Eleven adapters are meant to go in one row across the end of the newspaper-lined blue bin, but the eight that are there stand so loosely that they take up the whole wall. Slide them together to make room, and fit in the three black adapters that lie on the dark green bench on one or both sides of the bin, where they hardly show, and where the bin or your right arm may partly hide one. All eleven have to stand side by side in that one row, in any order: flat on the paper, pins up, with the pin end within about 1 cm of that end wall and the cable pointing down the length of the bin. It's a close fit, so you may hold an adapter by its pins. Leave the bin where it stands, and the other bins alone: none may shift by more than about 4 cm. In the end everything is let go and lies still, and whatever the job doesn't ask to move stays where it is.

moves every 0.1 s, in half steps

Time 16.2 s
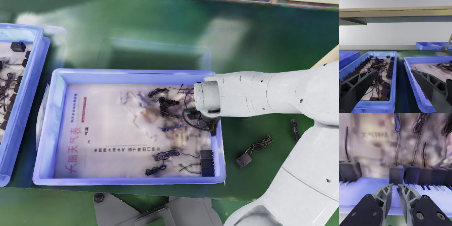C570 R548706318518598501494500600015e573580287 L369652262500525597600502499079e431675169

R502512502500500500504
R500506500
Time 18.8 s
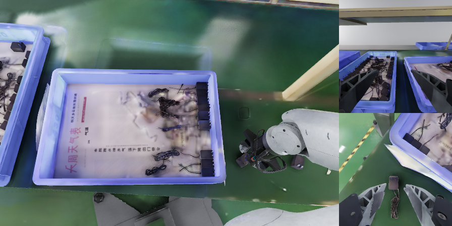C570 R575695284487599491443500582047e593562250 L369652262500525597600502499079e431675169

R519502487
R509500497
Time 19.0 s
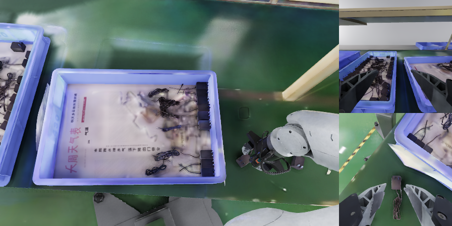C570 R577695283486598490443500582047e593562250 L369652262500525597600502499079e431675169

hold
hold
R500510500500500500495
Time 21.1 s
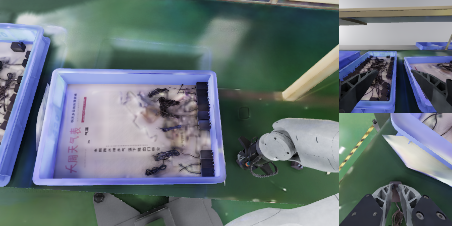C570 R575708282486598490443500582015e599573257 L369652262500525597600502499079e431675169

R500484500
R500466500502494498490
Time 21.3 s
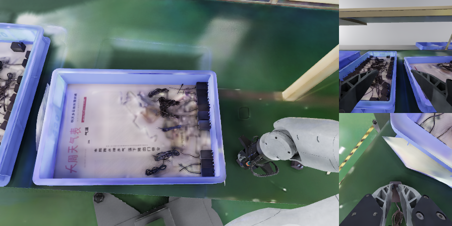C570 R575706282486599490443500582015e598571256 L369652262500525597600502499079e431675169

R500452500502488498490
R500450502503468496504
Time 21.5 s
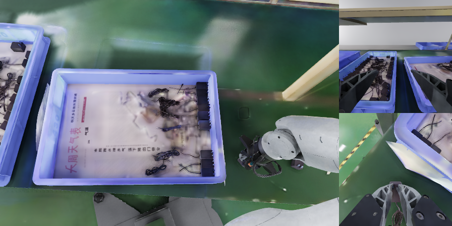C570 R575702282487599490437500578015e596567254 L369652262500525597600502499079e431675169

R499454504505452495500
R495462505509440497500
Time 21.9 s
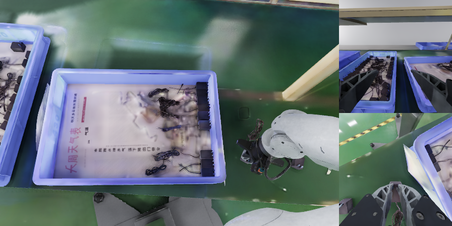C570 R575694282494599491410499543015e592562250 L369652262500525597600502499079e431675169

R493472505511438498504
R493474503508442499500
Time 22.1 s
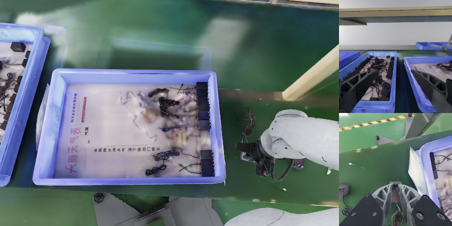C570 R574692282497600493402498522015e592560248 L369652262500525597600502499079e431675169

R493474503508446501500
R497476504508450501490
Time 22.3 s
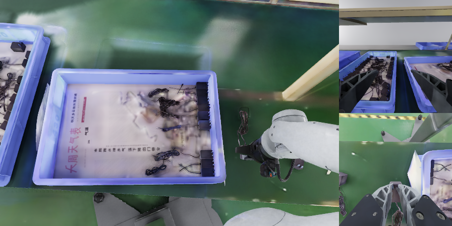C570 R574690283498600495400498502015e592559245 L369652262500525597600502499079e431675169

R498476502506450501490
R491476506506448501504
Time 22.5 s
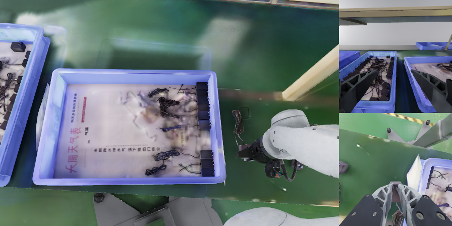C570 R573687283498600497401497483015e592558242 L369652262500525597600502499079e431675169

R486476510506448503500
R470474521502444500500
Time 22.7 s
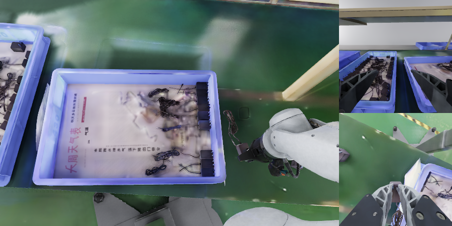C570 R572685284498600497407497464015e592558240 L369652262500525597600502499079e431675169

R457470533500438498490
R441470546501432496490e482496542
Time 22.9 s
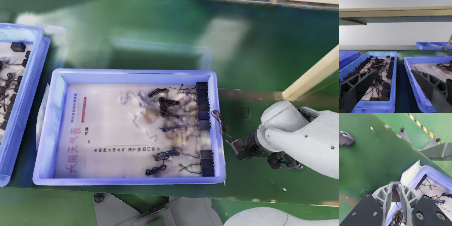C570 R567682288499600497418498443015e592559242 L369652262500525597600502499079e431675169

R434470551499432494504e467488559
R434476549497432491500
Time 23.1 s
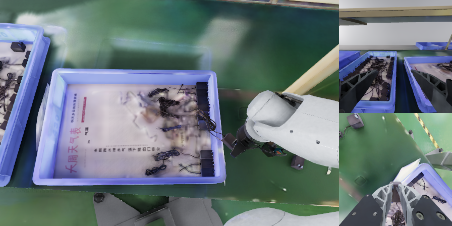C570 R560679293503600497434499425015e589558248 L369652262500525597600502499079e431675169

R436480549499432494500
R432498549499432496490e442490571
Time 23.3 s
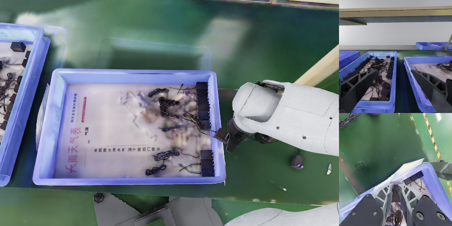C570 R553677298505600498454500411015e586558254 L369652262500525597600502499079e431675169

R432512551499432496490e425488580
R442526542497438493504
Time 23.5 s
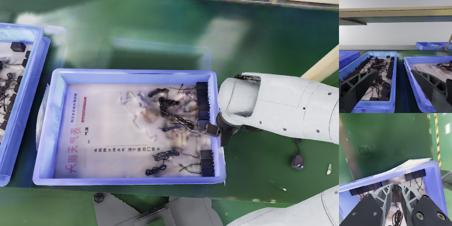C570 R547679303507600499477501403015e579557262 L369652262500525597600502499079e431675169

R445534537499444496500
R463528524498462498500
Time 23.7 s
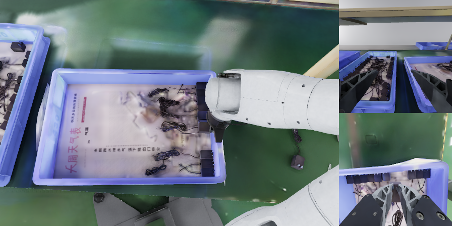C570 R542682307508600500494501400015e575558268 L369652262500525597600502499079e431675169

R477518512498478498490
R493508507498490498490
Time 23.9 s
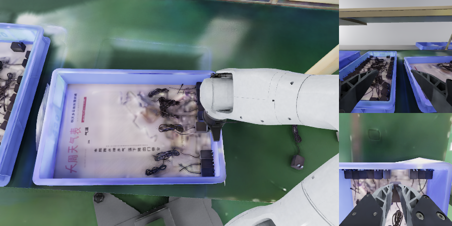C570 R540683308508600500501500400015e572559271 L369652262500525597600502499079e431675169

R498502502498496498504
hold
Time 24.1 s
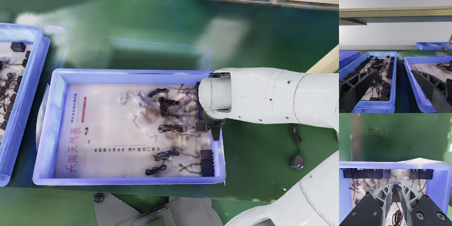C570 R540684308508600500501500400015e572559271 L369652262500525597600502499079e431675169

hold
R502500500500500500490
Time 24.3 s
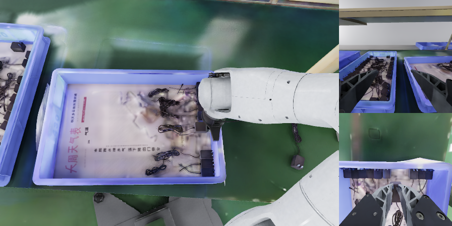C570 R540684308508600500502500400015e572559271 L369652262500525597600502499079e431675169

hold
R504510501500500498504
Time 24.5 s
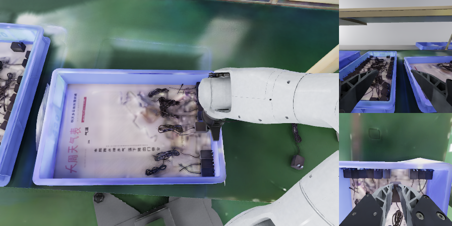C570 R540684308509600500502500400015e572560272 L369652262500525597600502499079e431675169

R508520499501500496500
R516544499500500490500
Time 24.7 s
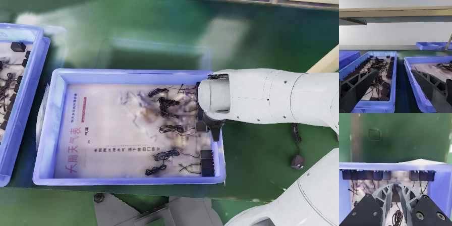C570 R541687308511599501502500400015e571561274 L369652262500525597600502499079e431675169

R521562496501500486490
R522568492498500489490
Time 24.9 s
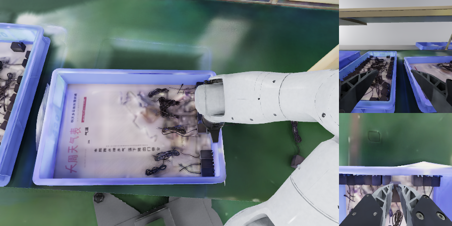C570 R543693308516599501502501400015e569564278 L369652262500525597600502499079e431675169

R518564491497498495504
R515556497
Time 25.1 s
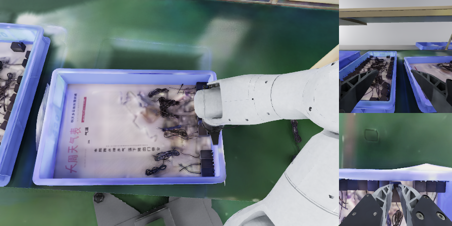C570 R545697308517599501502501400015e568567281 L369652262500525597600502499079e431675169

R511550496
R507538497500502500490
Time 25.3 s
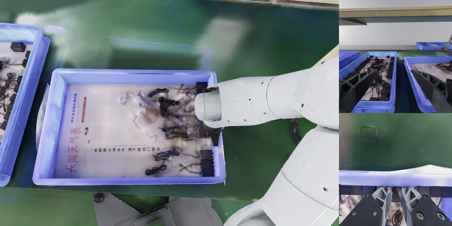C570 R546703308517599501502500400015e568571284 L369652262500525597600502499079e431675169

R507530497
R505518497498500500504
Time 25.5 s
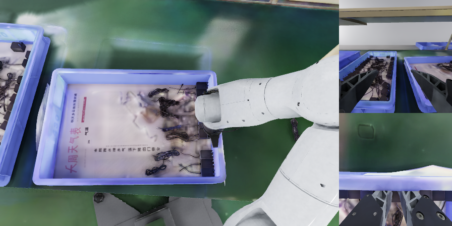C570 R547706308517598501502500400015e568572285 L369652262500525597600502499079e431675169

R502512498
R500504500
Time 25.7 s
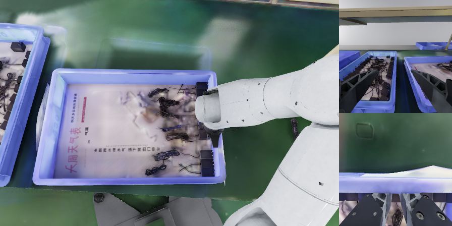C570 R547706308517598500502500400015e568573286 L369652262500525597600502499079e431675169

R498502500500500500490
hold
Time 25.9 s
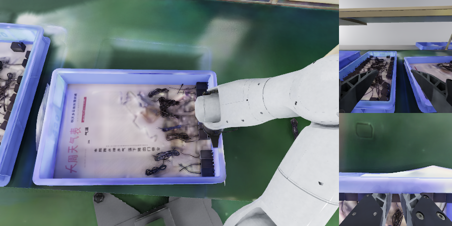C570 R547707308517598500502500400015e568573286 L369652262500525597600502499079e431675169

R498500500500500500504
hold
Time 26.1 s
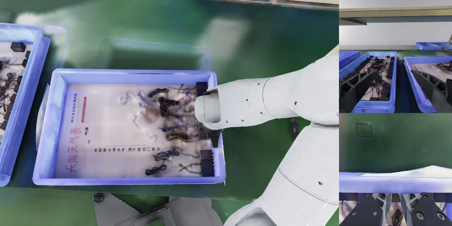C570 R547707308517598500502500400015e567573286 L369652262500525597600502499079e431675169

hold
R500500500500500500514
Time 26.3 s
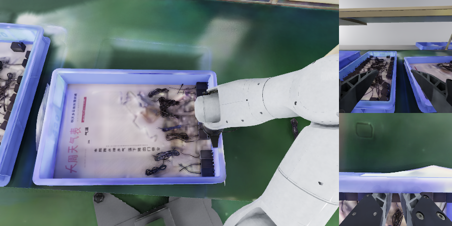C570 R547707308517598500502500400016e567573286 L369652262500525597600502499079e431675169

R500498500500500500510
R500490500500500500506
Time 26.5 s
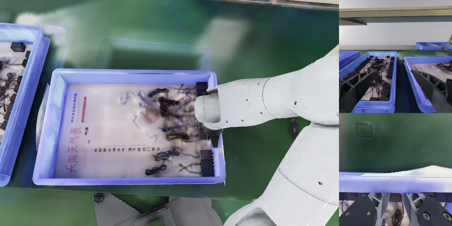C570 R547706308517599500502500400024e567573286 L369652262500525597600502499079e431675169

R498484500
R494456501
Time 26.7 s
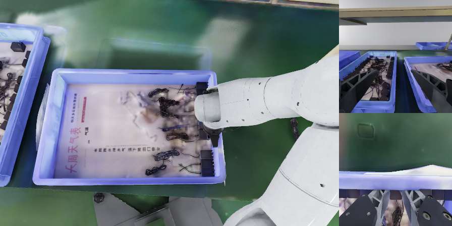C570 R546704307517598500502499400024e568571284 L369652262500525597600502499079e431675169

R490432500
R498414500502508500500
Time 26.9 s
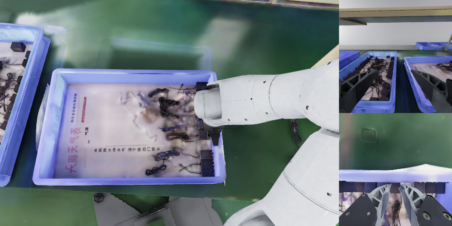C570 R545697307517598499501499400024e568566280 L369652262500525597600502499079e431675169

R511410496502516500500
R547436486502534500500
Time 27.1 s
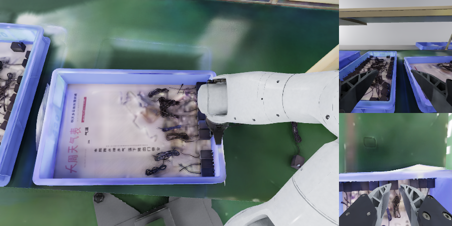C570 R548689306517598498493499400024e571562274 L369652262500525597600502499079e431675169

R577462479504550501500
R602488466500564500506
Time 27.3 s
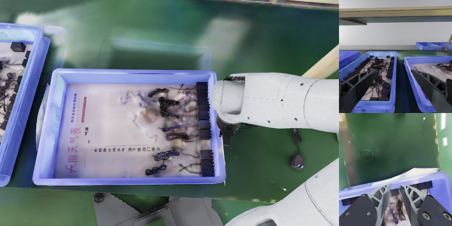C570 R556686303517598495473500404025e576560268 L369652262500525597600502499079e431675169

R610496465500568502506e540488448
R610504465500570502507e524486456
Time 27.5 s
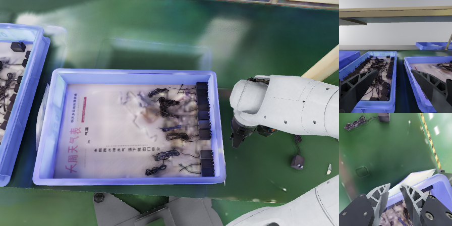C570 R567686299514599490451499413029e580559264 L369652262500525597600502499079e431675169

R613502470502570498505
R607504469500570498506
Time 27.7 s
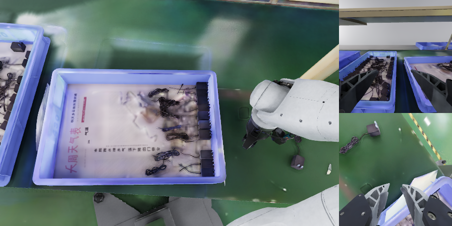C570 R577686296512599488431499428033e583558260 L369652262500525597600502499079e431675169

R603506468500570498500
R603508470500570498506
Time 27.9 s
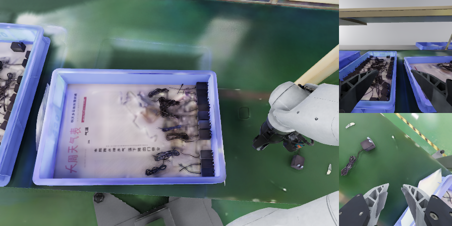C570 R587687293509598485415500447036e585558257 L369652262500525597600502499079e431675169

R603508468500570500500e507502493
R605510468500570500506e506506501
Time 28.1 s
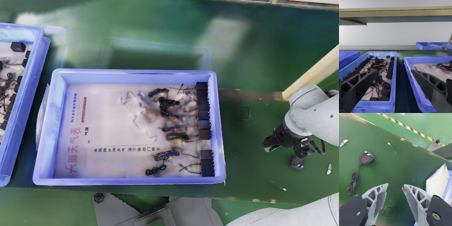C570 R597688291504599484404499470039e586559256 L369652262500525597600502499079e431675169

R610512465499568496500
R612520463498568498505
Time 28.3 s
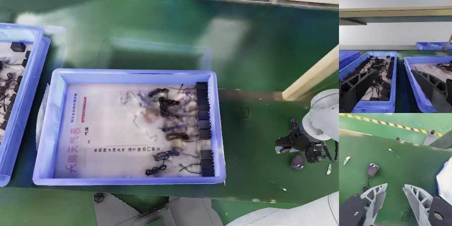C570 R607689288501599483400500495042e588560257 L369652262500525597600502499079e431675169

R615526460500570500500
R608528463500564500505
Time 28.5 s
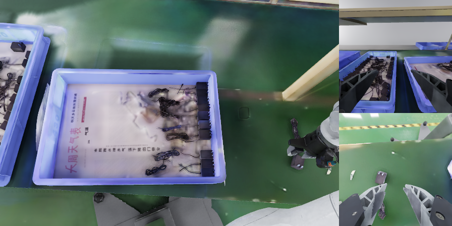C570 R618691285496599484402499519045e591564257 L369652262500525597600502499079e431675169

R596528465498554500500e527542519
R565520475498536500500e514532521
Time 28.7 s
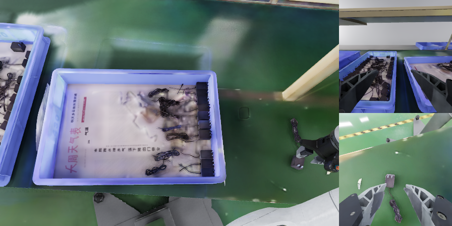C570 R627693282493599485406499535047e594568259 L369652262500525597600502499079e431675169

R544514480496522497500
R518508489498510500500
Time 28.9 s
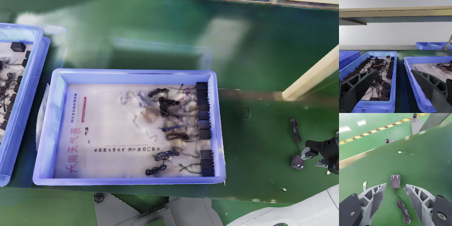C570 R630694281493599485409500541047e594569260 L369652262500525597600502499079e431675169

R505504493
R499502496
